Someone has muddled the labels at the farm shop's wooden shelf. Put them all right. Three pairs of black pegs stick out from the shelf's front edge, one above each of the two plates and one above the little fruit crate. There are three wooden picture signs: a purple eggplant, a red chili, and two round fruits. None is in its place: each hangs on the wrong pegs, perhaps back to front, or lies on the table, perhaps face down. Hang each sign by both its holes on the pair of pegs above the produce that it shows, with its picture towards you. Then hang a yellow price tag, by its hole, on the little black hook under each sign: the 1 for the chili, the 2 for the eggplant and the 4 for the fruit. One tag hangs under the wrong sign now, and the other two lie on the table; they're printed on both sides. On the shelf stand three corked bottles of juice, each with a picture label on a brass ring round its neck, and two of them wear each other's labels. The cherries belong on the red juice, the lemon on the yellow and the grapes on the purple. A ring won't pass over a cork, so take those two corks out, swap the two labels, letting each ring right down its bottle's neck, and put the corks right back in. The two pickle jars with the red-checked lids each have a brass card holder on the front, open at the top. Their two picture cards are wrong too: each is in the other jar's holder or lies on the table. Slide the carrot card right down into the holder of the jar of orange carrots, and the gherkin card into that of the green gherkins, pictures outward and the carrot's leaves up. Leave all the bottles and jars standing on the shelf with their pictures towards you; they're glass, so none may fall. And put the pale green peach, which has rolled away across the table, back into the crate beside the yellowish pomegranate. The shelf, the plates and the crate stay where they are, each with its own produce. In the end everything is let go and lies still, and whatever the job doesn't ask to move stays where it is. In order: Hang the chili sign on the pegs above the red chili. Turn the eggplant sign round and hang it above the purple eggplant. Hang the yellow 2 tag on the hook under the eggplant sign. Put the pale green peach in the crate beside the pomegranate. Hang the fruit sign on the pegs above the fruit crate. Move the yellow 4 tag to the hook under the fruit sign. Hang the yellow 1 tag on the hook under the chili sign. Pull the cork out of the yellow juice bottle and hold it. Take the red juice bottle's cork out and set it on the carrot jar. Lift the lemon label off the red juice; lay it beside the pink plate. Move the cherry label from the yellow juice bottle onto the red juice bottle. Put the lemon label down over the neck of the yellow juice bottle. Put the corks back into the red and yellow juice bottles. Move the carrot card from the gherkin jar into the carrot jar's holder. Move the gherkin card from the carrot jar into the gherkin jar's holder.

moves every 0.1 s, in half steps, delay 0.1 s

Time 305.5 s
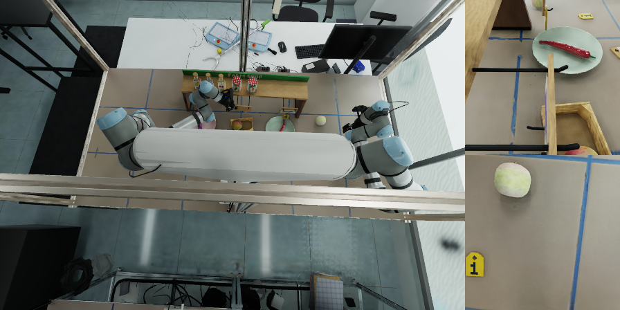C573 R697829386496600495600504506088 L504836438563577496494500400007

L502498498500500498493
L502498498500500498493
hold
hold
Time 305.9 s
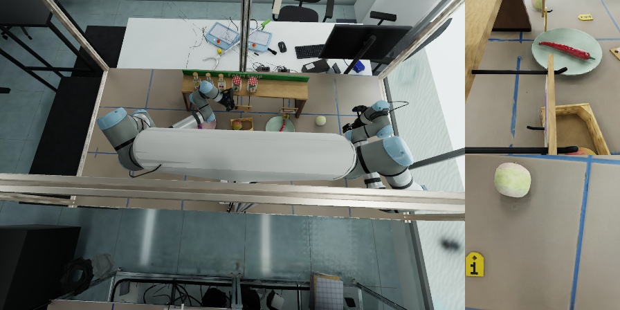C573 R697829386496600495600504506088 L504836438564577496494500400007

hold
L498502502
L496500502
L496498500
L498496500
L498494500
L498494494496500502493
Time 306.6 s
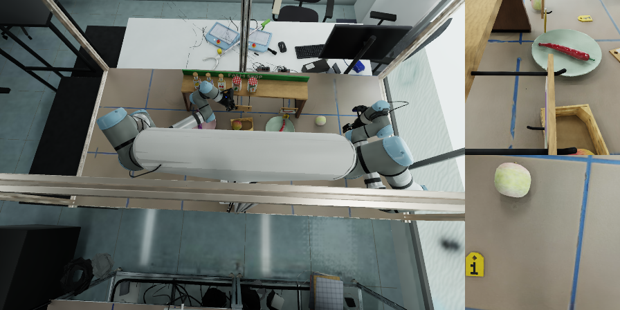C573 R697829386496600495600504506088 L504836437564577496494500400007

L498494490494500500493
L495494488490500500493
L497494486490500500493
L497492486490500500493
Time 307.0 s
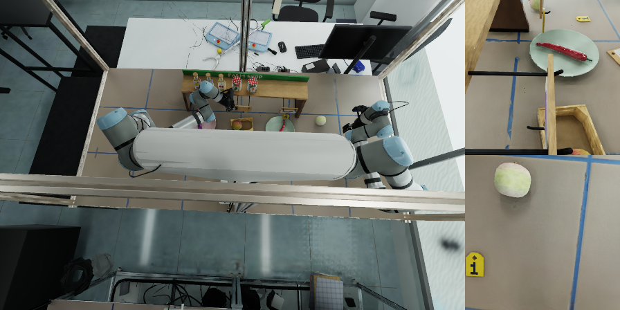C573 R697829386496600495600504506088 L504835436564577494493497400007

L497492486490500500493
L497492486490500500493
L497490486492500500493
L499490486492500500493
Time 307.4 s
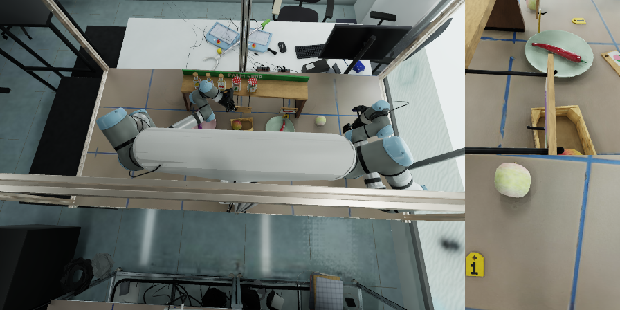C573 R697829386496600495600504506088 L504835434563577490493493400007

L499488488492500500493
L499488488494500500493
L499490488
L499490488
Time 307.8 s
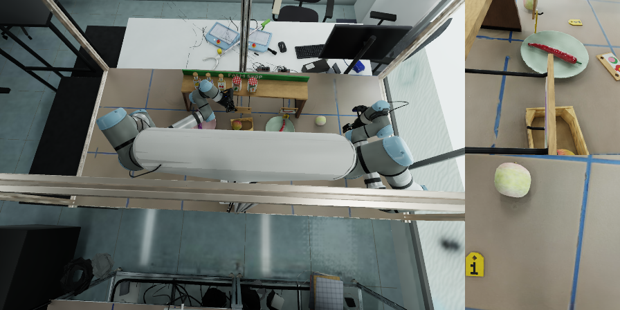C573 R697829386496600495600504506088 L504834432563576488493490401007

L499490488
L497492488
L497494488
L499496486
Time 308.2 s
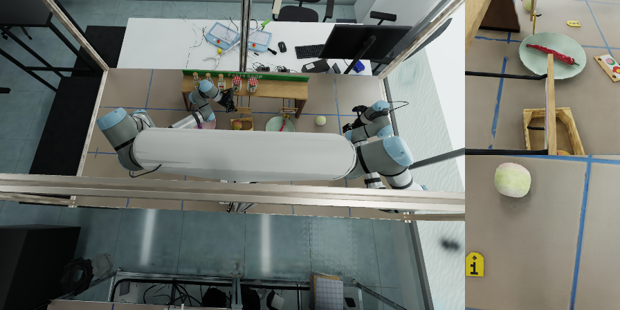C573 R697829386496600495600504506088 L504833431563576488493489401007

L497496486
L497498486
L497498488
L497498488
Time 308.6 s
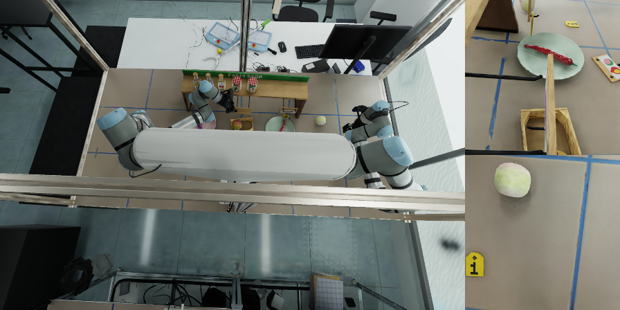C573 R697829386496600495600504506088 L503832430563576488493489401007

L500498490
L500498490
L500498490
L498498490
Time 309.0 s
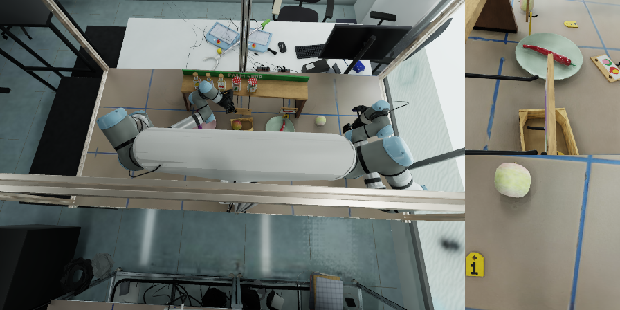C573 R697829386496600495600504506088 L503832429563576488493489401007

L498498492
L498498492
L498498492
L500498492
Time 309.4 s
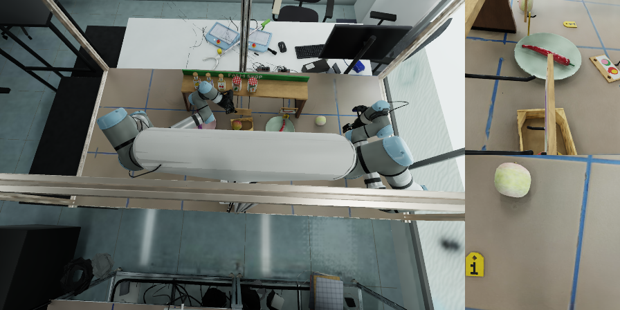C573 R697829386496600495600504506088 L503832428563576488493489401007

L500498490
L500498490
L500498492
L498498494
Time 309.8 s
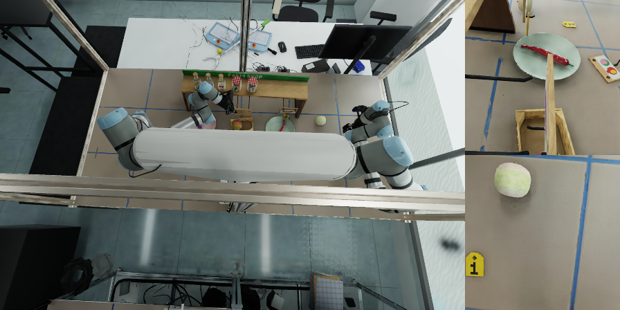C573 R697829386496600495600504506088 L503831427563576488493489401007

L498500496
hold
hold
hold
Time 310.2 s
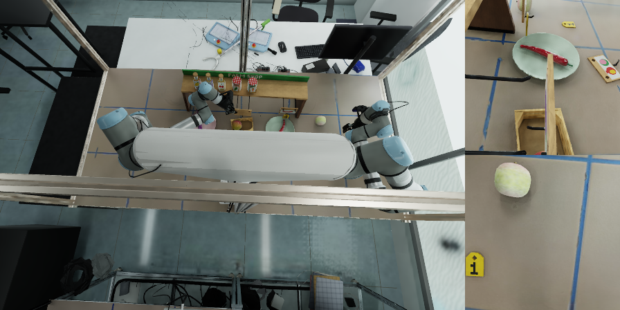C573 R697829386496600495600504506088 L503831426563576488493489401007

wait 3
L502500498498498502493
L506500492494492504493
L509502482488482509493
L512502467483470513493
L514504453475458519493
L513504439469446524493
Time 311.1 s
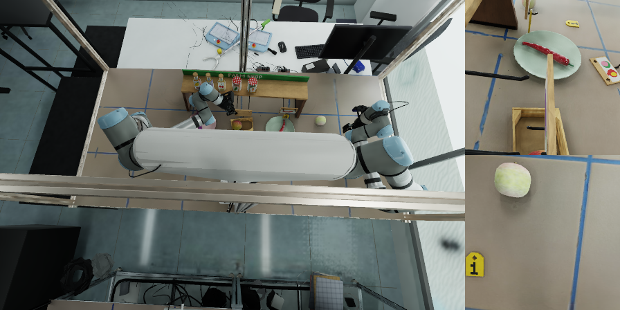C573 R697829386496600495600504506088 L504832424561578489502484401007

L508504425463436530493
L500502412462426534493
L489500400460418538493
L475498391460412542493
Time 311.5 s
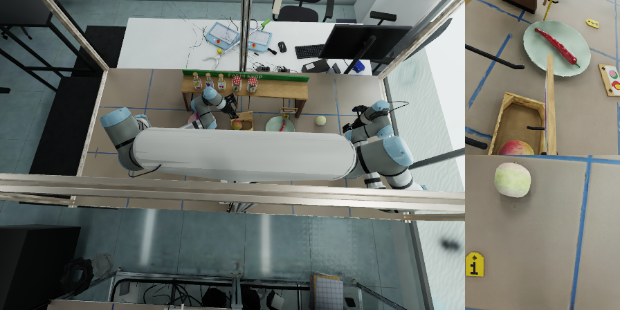C573 R697829386496600495600504506088 L505832414553584492532471410007

L458492382462408544493
L442488377464406544493
L426482376468404546493
L410476376472406545493
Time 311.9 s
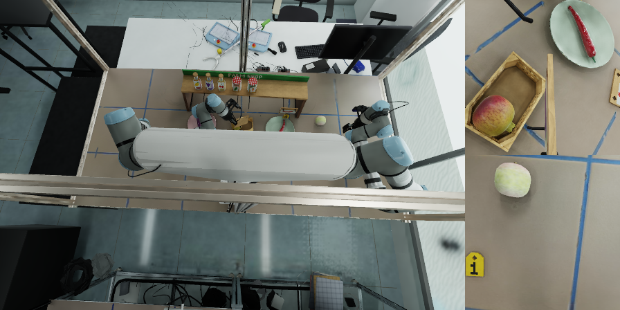C573 R697829386496600495600504506088 L500831400539592496568468434007

L398472381478408545493
L390468387482412543493
L385464396488418541493
L385464408492424536493
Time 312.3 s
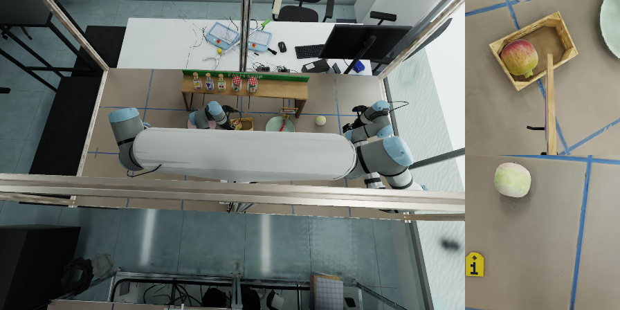C573 R697829386496600495600504506088 L488828386522597499592478468007

L390464419496434532493
L401466433499444528493
L417472448501456522493
L438478463501468516493
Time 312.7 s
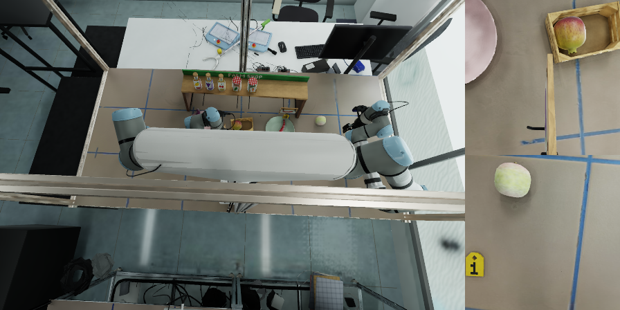C573 R697829386496600495600504506088 L476824377509600501599491494007

L461486478500480510493
L477492487500488506493
L490496495500494504493
L496498498
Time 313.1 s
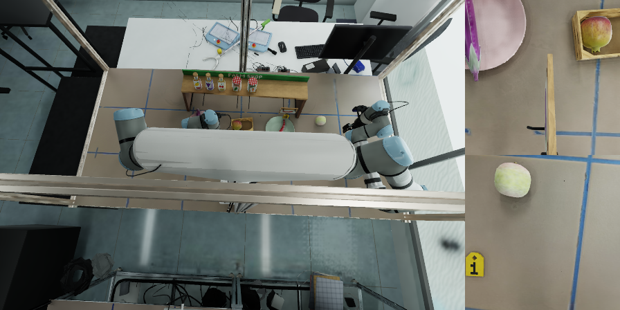C573 R697829386496600495600504506088 L471822374505600502600495502007

hold
hold
L500502506500496502493
L495516524502484508493
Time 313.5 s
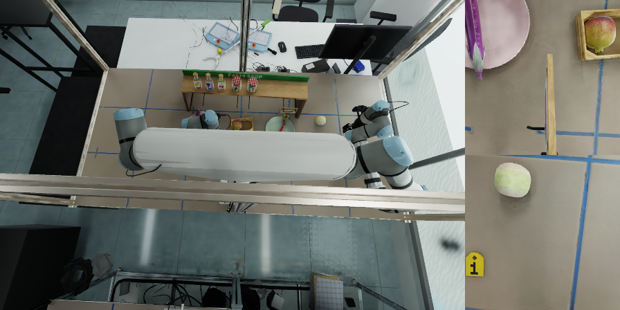C573 R697829386496600495600504506088 L471822374504600502600496503007

L487534551503468518493
L474554585505448530493
L462566616510428540493
L447570643514408549493
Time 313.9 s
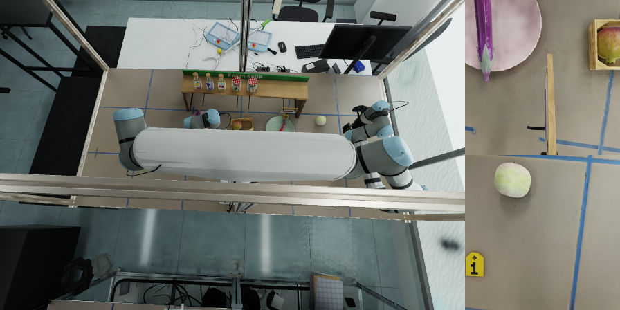C573 R697829386496600495600504506088 L469827380495600503598504518007

L432566664519394557493
L421554674523384563493
L411536677529378567493
L404516671533378566493
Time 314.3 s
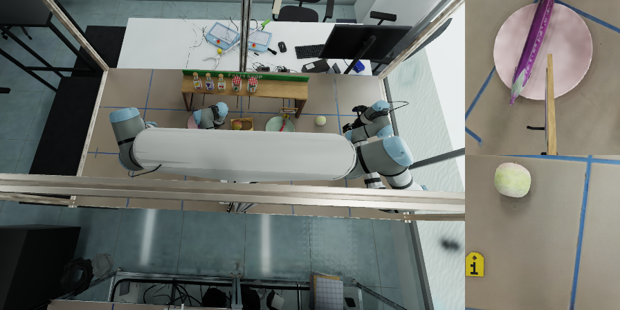C573 R697829386496600495600504506088 L461835399470595503578523559007

L402496659535382566493
L407480641537392562493
L416468620535406556493
L429464596530422547493
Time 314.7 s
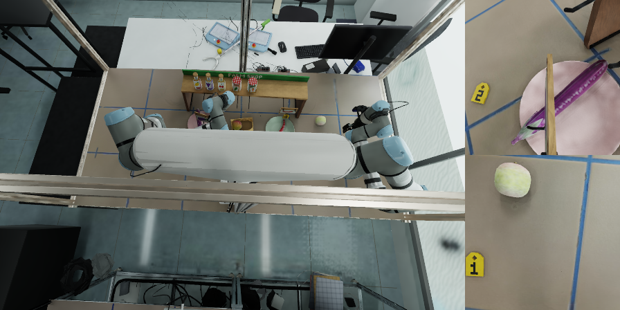C573 R697829386496600495600504506088 L450834418445584495534527590007

L447468569522442535493
L464478546515462523493
L479486527509478514493
L489494515504490508493
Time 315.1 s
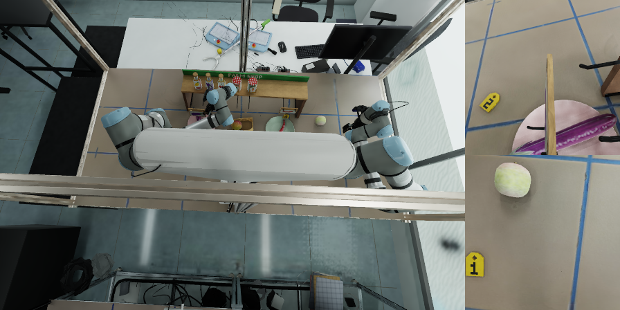C573 R697829386496600495600504506088 L444831425436576489509522597007

L492496508502496504493
L496498506
L496500504
L498500504
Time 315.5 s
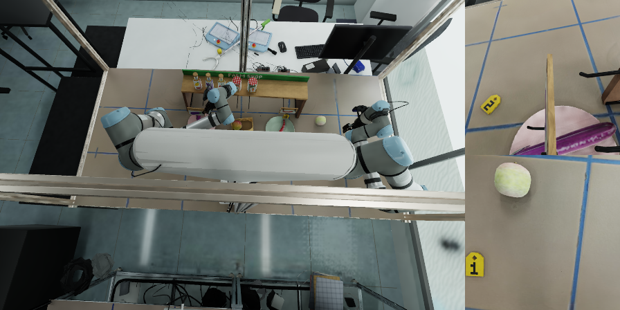C573 R697829386496600495600504506088 L443831426435575488507521598007

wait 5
L502502508
L503504516500498500493
L503504520
L503506522
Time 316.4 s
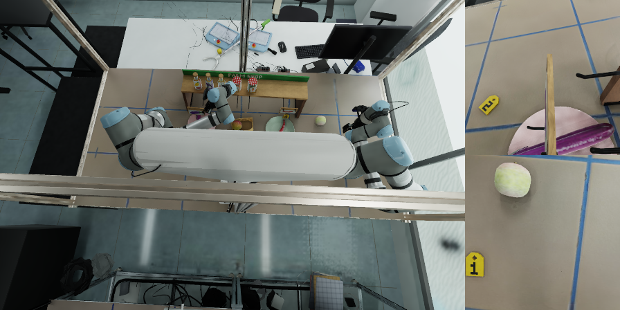C573 R697829386496600495600504506088 L443831428435575488506521598007

L501506522
L501506522502498500493
L501504520
L503504520
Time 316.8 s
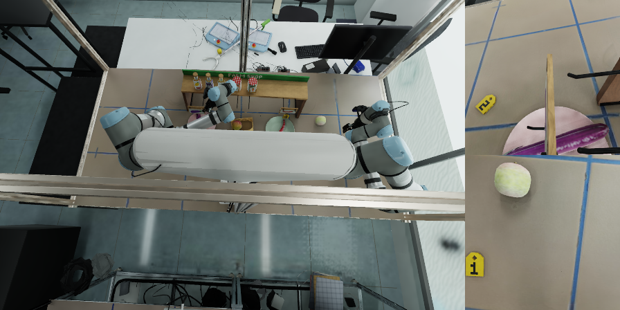C573 R697829386496600495600504506088 L443832431435575488506521598007

L503504518
L501502514
L501502514
L501502512
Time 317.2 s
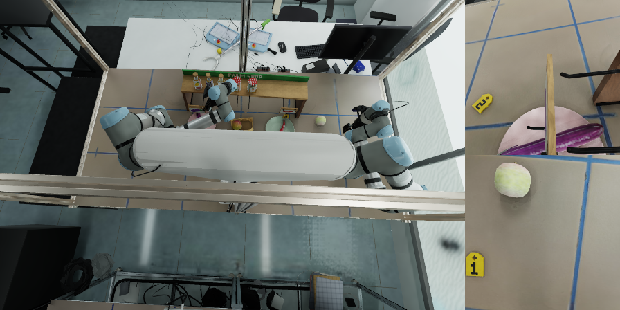C573 R697829386496600495600504506088 L444832433435575488505520598007

L501502512
L501502512
L500502510
L500502508
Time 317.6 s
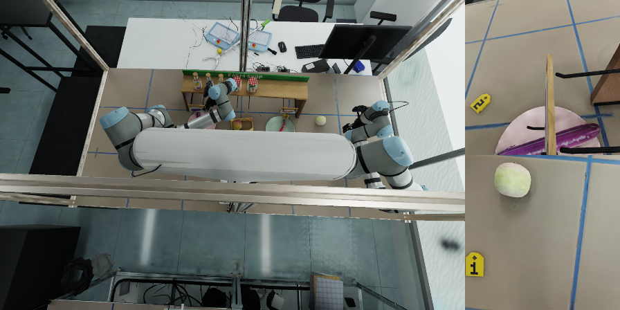C573 R697829386496600495600504506088 L444832434435575488505520598007

L500502508
L500502508
L500502508
L500502506
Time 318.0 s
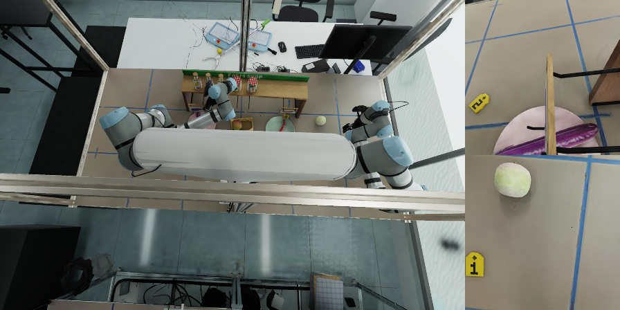C573 R697829386496600495600504506088 L444832435435575488505520598007

L500502506
L500502506
L500502506
L500502506
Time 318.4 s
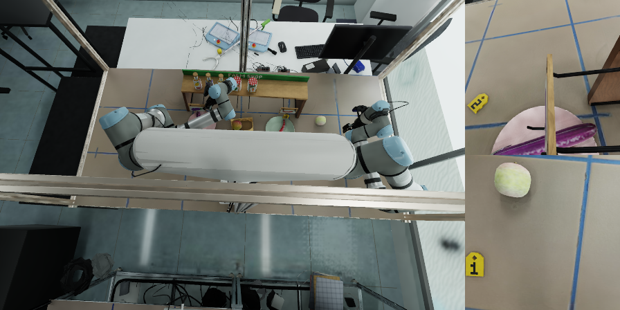C573 R697829386496600495600504506088 L444833436435575488505520598007

L500502506502498502493
L500502506
L500504506
L500504506504498500493
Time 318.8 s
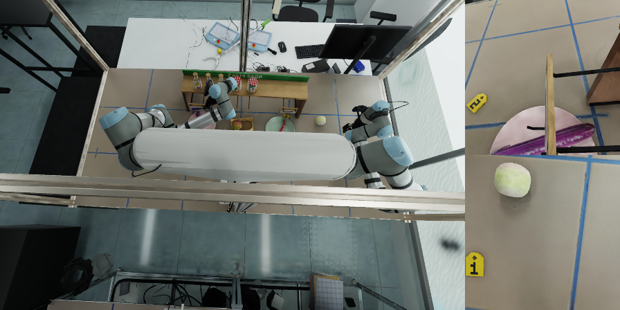C573 R697829386496600495600504506088 L444833436435575488505519598007

L500504506
L500502504
hold
hold
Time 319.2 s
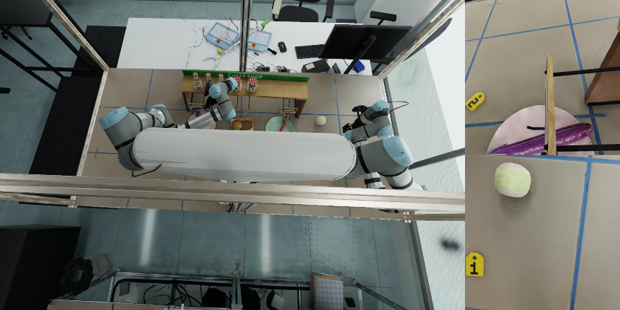C573 R697829386496600495600504506088 L444833437435575489505518598007

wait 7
L500502502
L500504506502502500493
L500504508
L500506510504502498493
L501506512506502498493
